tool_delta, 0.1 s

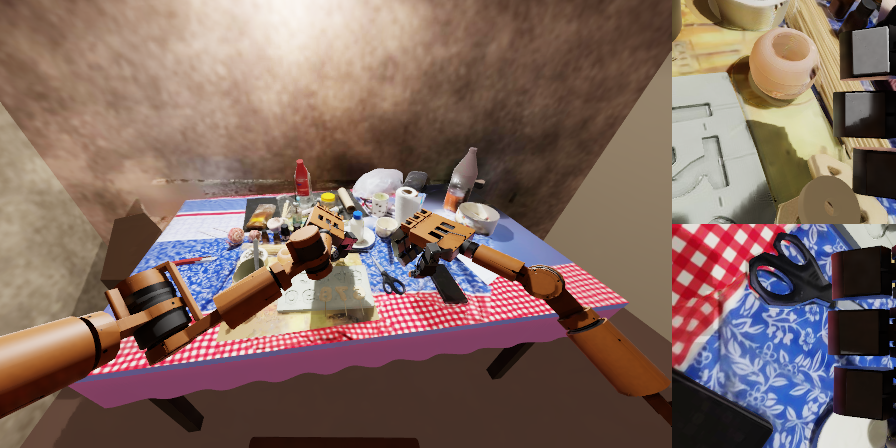R 234 511 498, 2 99 -15, -21 -14 -97, 43, tips -133 -54 130, -143 -102 130, -120 -130 128, -97 -155 115. L -50 561 616, -38 89 -24, -68 -9 73, 47, tips -132 58 131, -150 121 126, -116 139 127, -91 163 116. Base. Camera 637, 0 57 82, 100 -1 0

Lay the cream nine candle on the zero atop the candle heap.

R500500500500500500499t500500499i501500500m501501500r501501500 L500498500500500500499t500500500i500500500m500500500r499501500
